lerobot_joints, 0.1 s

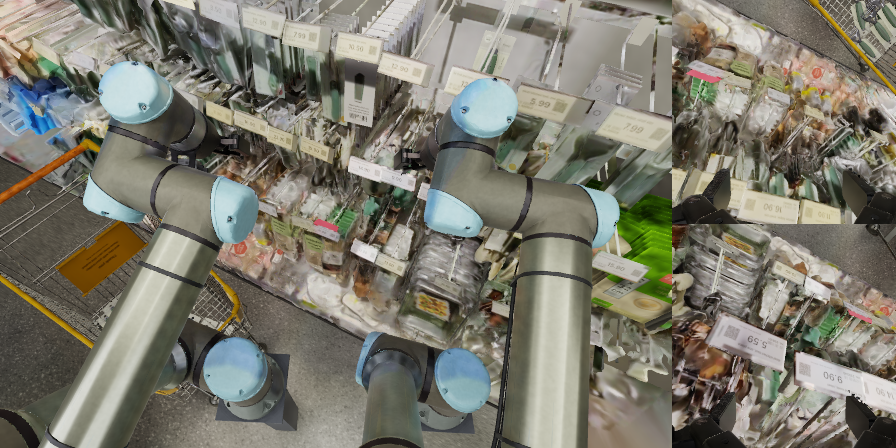R joints 77 -126 112 -104 -84 -12, 371 -146 1266, 48 1 -88, -3 100 -1, 88. L joints 72 -128 112 -105 -81 -15, 374 287 1286, 52 -1 -85, 0 100 -1, 88. Camera -153 29 1822, 56 1 -83, 4 -100 1
{"right_j1.pos": 77.2, "right_j2.pos": -126.2, "right_j3.pos": 112.2, "right_j4.pos": -104.3, "right_j5.pos": -83.7, "right_j6.pos": -12.3, "right_grip.pos": 100, "left_j1.pos": 71.5, "left_j2.pos": -127.7, "left_j3.pos": 111.6, "left_j4.pos": -104.7, "left_j5.pos": -81.5, "left_j6.pos": -15.4, "left_grip.pos": 100}

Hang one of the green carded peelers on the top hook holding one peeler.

{"right_j1.pos": 82.0, "right_j2.pos": -132.1, "right_j3.pos": 109.1, "right_j4.pos": -101.8, "right_j5.pos": -85.9, "right_j6.pos": -11.9, "right_grip.pos": 100, "left_j1.pos": 71.5, "left_j2.pos": -127.7, "left_j3.pos": 111.6, "left_j4.pos": -104.7, "left_j5.pos": -81.5, "left_j6.pos": -15.4, "left_grip.pos": 100}
